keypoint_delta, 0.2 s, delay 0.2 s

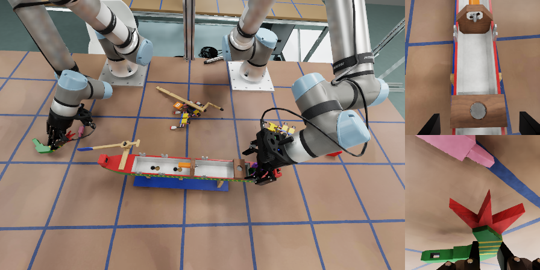R -573 662 309, -49 71 -51, 71 -1 -71, 23. L 182 553 199, -50 86 2, 4 0 100, 85. Camera 706, 6 86 50, 100 -6 0

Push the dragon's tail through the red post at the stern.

R506480487530506478492497507 L500500500500500504500500495
